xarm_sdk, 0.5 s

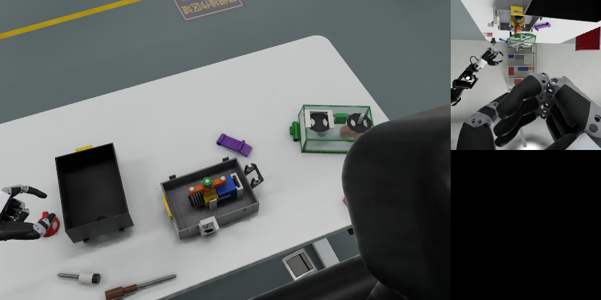R 384 -335 145, 99 3 15, 15 -24 -96, 29, tips -68 112 187, -76 166 204, -73 119 151, -92 124 140, -112 129 130. L 439 322 243, 14 -95 -28, 99 15 0, 39, tips 48 110 185, 52 184 195, 53 126 143, 74 131 135, 94 134 126. Camera -26 173 968, 51 -22 -83, -39 -92 0
right.set_servo_cartesian([383.5, -334.6, 145.3, -81.2, -14.1, -90.6])
right.set_gripper_position(264)
right.move_thumb(-67.8, 112.2, 186.7)
right.move_index(-75.6, 165.7, 204.3)
right.move_middle(-72.7, 119.1, 151.2)
right.move_ring(-92.2, 123.7, 140.1)
right.move_little(-111.8, 128.6, 130.0)
left.set_servo_cartesian([438.6, 321.8, 242.7, 179.9, 74.0, 98.5])
left.set_gripper_position(363)
left.move_thumb(48.5, 109.5, 185.1)
left.move_index(51.9, 184.0, 195.4)
left.move_middle(53.1, 126.2, 143.4)
left.move_ring(74.0, 130.9, 134.9)
left.move_little(94.4, 134.4, 126.3)

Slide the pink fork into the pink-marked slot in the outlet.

right.set_servo_cartesian([373.6, -330.3, 130.3, -93.3, 1.7, -98.4])
right.set_gripper_position(241)
right.move_thumb(-67.8, 111.9, 186.8)
right.move_index(-75.6, 166.3, 204.3)
left.set_gripper_position(415)
left.move_thumb(48.6, 110.1, 185.1)
left.move_index(52.0, 183.8, 195.4)
